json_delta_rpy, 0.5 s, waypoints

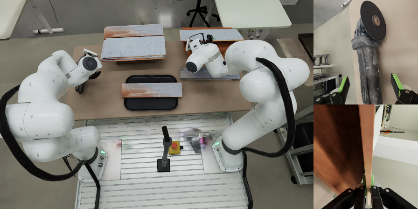R 619 -372 172, 80 -53 -28, 32 -2 95, 9. L 475 465 96, 43 44 -79, -5 -86 -51, 88. Camera -229 18 1069, 42 -1 -91, -6 -100 -2

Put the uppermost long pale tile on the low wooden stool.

{"right": {"position": {"x": 0.3, "y": -1.2, "z": -8.9}, "rotation": {"roll": 1.2, "pitch": 13.0, "yaw": 0.3}, "grip": 0.45}, "left": {"position": {"x": 30.6, "y": 27.7, "z": -44.2}, "rotation": {"roll": 0.2, "pitch": -0.6, "yaw": 2.4}, "grip": 0.99}}
